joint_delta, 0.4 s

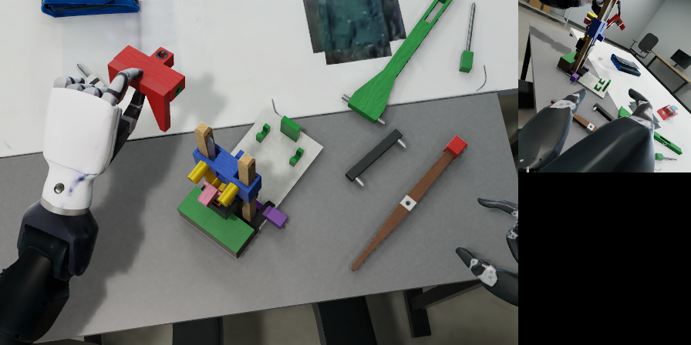R joints 7 -62 32 -25 5 -19 -44, 320 -249 177, 52 84 -16, 77 -38 51, 57, tips 21 83 176, 23 157 190, 2 93 123, -16 98 125, -34 101 121. L joints -33 36 -29 -7 43 10 19, 528 128 245, 71 -63 -32, 32 -11 94, 18, tips 11 93 169, 14 134 179, 20 94 118, 37 92 111, 53 94 119. Camera 182 26 1018, 27 -3 -96, -11 -99 0

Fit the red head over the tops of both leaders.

R500500500500500500500501t500501500i500500500r500500500 L538467562361538514473482i500500500
